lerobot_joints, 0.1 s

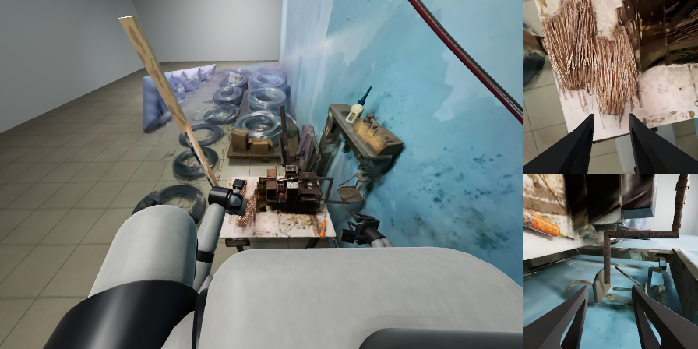R joints 54 61 20 -125 -42 -3 5, 378 -315 135, 90 17 -41, 42 -2 91, 50. L joints 18 20 -7 -132 11 82 0, 438 169 129, 40 -9 -91, -23 -97 0, 39. Torso joints 720. Base. Camera 62 61 741, 69 0 -72, -1 -100 -1
{"right_j1.pos": 53.7, "right_j2.pos": 61.1, "right_j3.pos": 20.3, "right_j4.pos": -124.6, "right_j5.pos": -42.4, "right_j6.pos": -3.2, "right_j7.pos": 5.2, "right_grip.pos": 55, "left_j1.pos": 18.1, "left_j2.pos": 20.2, "left_j3.pos": -7.0, "left_j4.pos": -131.6, "left_j5.pos": 10.8, "left_j6.pos": 82.1, "left_j7.pos": -0.1, "left_grip.pos": 43, "t1.pos": 720.0, "forward.pos": 0.0, "left.pos": 0.0, "turn_left.pos": 0.0}

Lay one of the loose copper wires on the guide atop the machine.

{"right_j1.pos": 53.7, "right_j2.pos": 61.1, "right_j3.pos": 20.3, "right_j4.pos": -124.6, "right_j5.pos": -42.4, "right_j6.pos": -3.1, "right_j7.pos": 5.2, "right_grip.pos": 55, "left_j1.pos": 18.1, "left_j2.pos": 20.2, "left_j3.pos": -7.0, "left_j4.pos": -131.6, "left_j5.pos": 10.8, "left_j6.pos": 82.1, "left_j7.pos": -0.1, "left_grip.pos": 44, "t1.pos": 720.0, "forward.pos": 9.8, "left.pos": -2.6, "turn_left.pos": 0.0}
